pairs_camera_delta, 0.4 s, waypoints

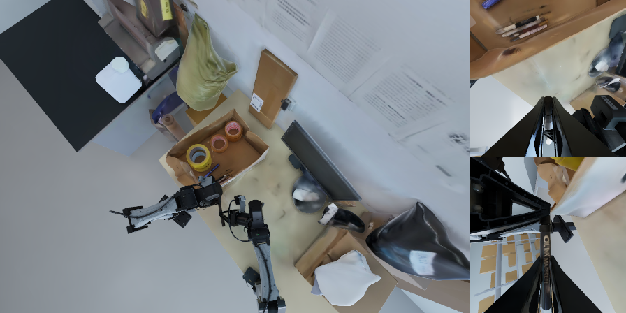R -57 267 963, -90 -9 43, 42 16 90, 13. L -82 201 977, 39 23 89, 90 -30 -32, 14. Camera 1235, 0 -21 -98

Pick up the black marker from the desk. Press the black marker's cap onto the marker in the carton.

R: position x=-2 y=+5 z=-1 rotation rx=-3.0 ry=-1.2 rz=-0.5 grip=-13 | L: position x=-3 y=-11 z=+2 rotation rx=+2.7 ry=-1.1 rz=-2.2 grip=-14
